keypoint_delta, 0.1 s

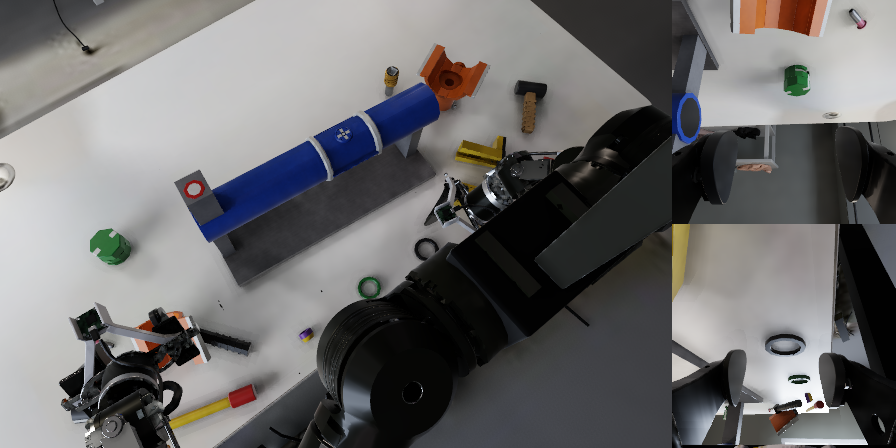R 189 820 297, -59 77 -24, 38 0 -92, 70. L -267 632 99, -37 71 60, -85 0 -53, 71. Camera 852, 0 93 37, 100 0 0

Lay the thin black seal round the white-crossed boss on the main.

R484514493500500496495499504 L500500500504500502496500498
